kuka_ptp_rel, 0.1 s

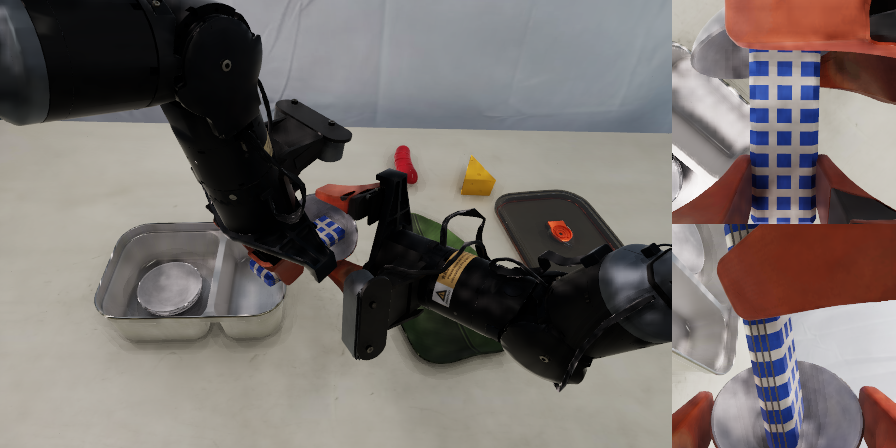R joints 34 104 -30 -19 -59 -69, 319 -5 151, 63 75 -20, 28 2 96, 77. L joints -43 99 -78 -2 63 5, 275 44 158, 14 -14 -98, -71 -71 0, 33. Camera -7 -6 485, 71 -1 -70, 1 -100 2

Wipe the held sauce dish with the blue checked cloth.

R: GRIP(65.2)
L: PTP_REL {A1 0.04, A2 -0.03, A3 -0.68, A4 0.01, A5 0.69, A6 0.01}
L: GRIP(19.7)
